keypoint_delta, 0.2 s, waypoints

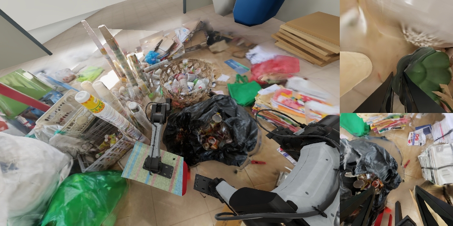R 433 517 94, 33 92 20, 51 0 -86, 81. L -163 939 525, -22 94 26, 55 -10 83, 19. Camera 966, -12 87 49, 99 14 0

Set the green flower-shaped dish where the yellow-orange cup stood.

R500500500497500505502500497 L498498494490504480511500511
